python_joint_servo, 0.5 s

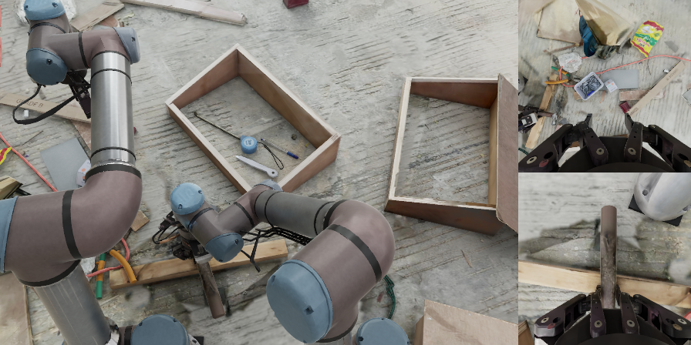R joints 132 -75 118 -133 -90 23, 276 192 42, -1 0 -100, -35 94 0, 32. L joints 101 -76 73 -87 -89 70, 562 480 336, 0 0 -100, 86 51 0, 69. Camera -289 24 1305, 56 1 -83, 1 -100 0
right.servo_j([2.310, -1.306, 2.062, -2.315, -1.562, 0.394])
right.gripper.move(0.032)
left.servo_j([1.758, -1.321, 1.267, -1.520, -1.561, 1.223])
left.gripper.move(0.069)

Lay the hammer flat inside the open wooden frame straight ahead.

right.servo_j([2.310, -1.364, 2.028, -2.223, -1.562, 0.394])
right.gripper.move(0.000)
